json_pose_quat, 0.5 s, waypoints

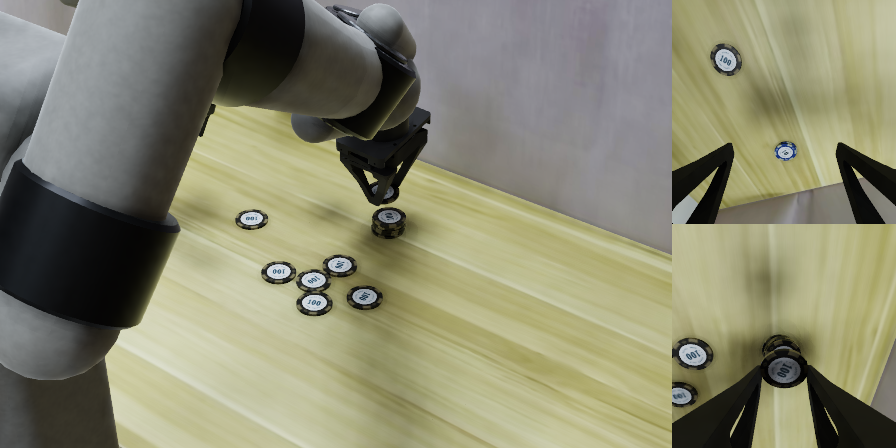R 565 51 60, 13 5 -99, 99 1 13, 39. L 430 273 113, 1 -1 -100, -94 34 -1, 88. Camera -343 -554 768, 66 49 -57, 60 -80 0
{"right": {"position": [0.565, 0.051, 0.060], "rotation": [0.029, 0.702, 0.709, 0.064], "gripper": 0.039}, "left": {"position": [0.430, 0.273, 0.113], "rotation": [0.001, -0.574, 0.819, -0.005], "gripper": 0.088}}

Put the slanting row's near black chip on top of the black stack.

{"right": {"position": [0.567, 0.042, 0.052], "rotation": [0.032, 0.705, 0.706, 0.069], "gripper": 0.033}, "left": {"gripper": 0.090}}
